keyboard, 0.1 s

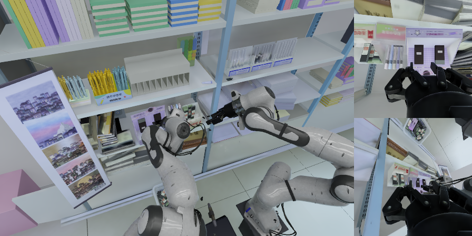R 179 823 818, -68 70 20, -46 -20 -86, 71. L -93 877 869, -35 56 75, -90 0 -43, 64. Camera 1011, 0 70 71, 100 0 0

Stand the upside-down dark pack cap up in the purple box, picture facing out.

R> a1 w1 L> w1
